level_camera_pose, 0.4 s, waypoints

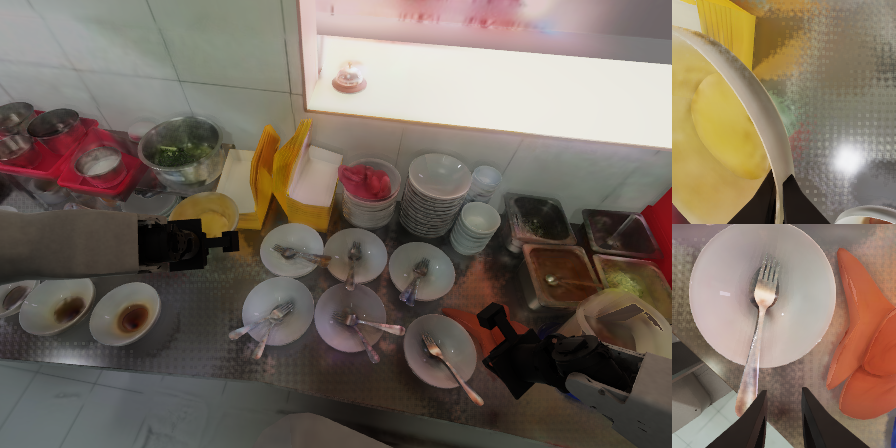R 304 664 169, -18 94 29, 83 -1 56, 21. L -304 639 410, -6 85 53, 9 53 -84, 4. Base. Head 21 53. Camera 834, 1 80 59, 100 -1 0
R576666292482594529583499556021 L424660353494585553509553416004 B500500500 E500500

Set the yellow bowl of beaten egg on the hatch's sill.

R576666292482594529583499556023 L458645355510585552484553417000
